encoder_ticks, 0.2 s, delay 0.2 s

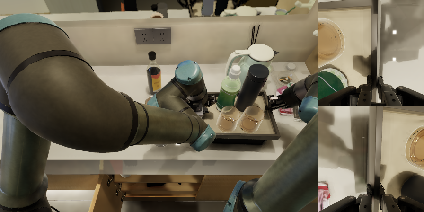R joints 53 -72 128 -151 -70 -34, 511 -409 113, 27 24 -93, -1 97 25, 14. L joints 37 -57 108 -163 -89 -50, 516 -134 110, 24 -26 -94, 6 96 -25, 13. Camera 2 2 864, 57 5 -82, 2 -100 -4
2650,1230,3502,335,1256,1663,14,2473,1403,3275,198,1036,1481,13

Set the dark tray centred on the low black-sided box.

2649,1238,3505,329,1256,1663,0,2474,1409,3276,191,1038,1481,0
